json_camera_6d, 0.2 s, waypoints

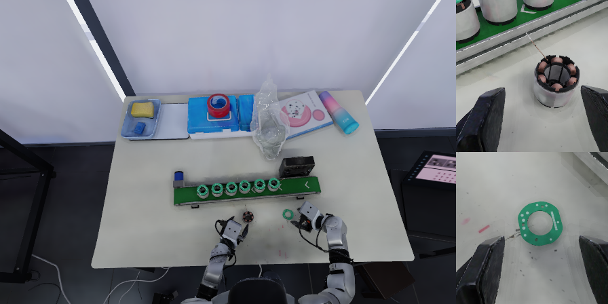R 264 248 1046, -59 -2 81, 56 -73 39, 53. L 44 264 1016, 45 -50 74, 88 42 -25, 54. Camera 1084, -2 -46 -89
{"right": {"position": [0.264, 0.248, 1.046], "rotation": [-0.587, -0.679, -0.441, 0.559, -0.734, 0.386], "gripper": 0.053}, "left": {"position": [0.044, 0.264, 1.016], "rotation": [0.183, -0.757, -0.627, 0.876, 0.415, -0.246], "gripper": 0.054}}

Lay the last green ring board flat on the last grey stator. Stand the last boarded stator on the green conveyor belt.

{"right": {"position": [0.264, 0.248, 1.046], "rotation": [-0.587, -0.678, -0.442, 0.559, -0.734, 0.385], "gripper": 0.054}, "left": {"position": [0.058, 0.271, 1.013], "rotation": [0.189, -0.761, -0.620, 0.874, 0.419, -0.247], "gripper": 0.053}}
